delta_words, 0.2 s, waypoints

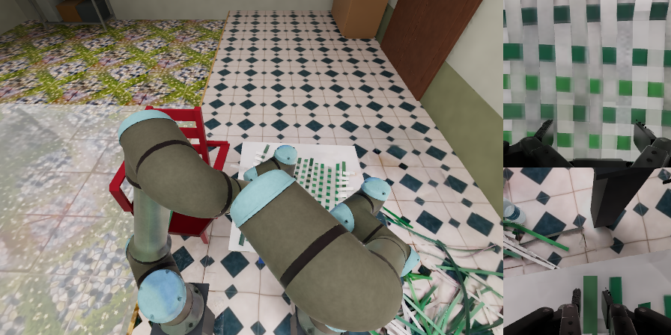R 343 871 346, -3 99 -13, -97 0 25, 25. L 108 893 537, 0 100 0, 25 0 97, 87. Camera 908, -1 77 64, 100 1 0

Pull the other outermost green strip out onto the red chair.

R down 4 tipaway 0 open 1 L down 5 tipaway 0 open 1
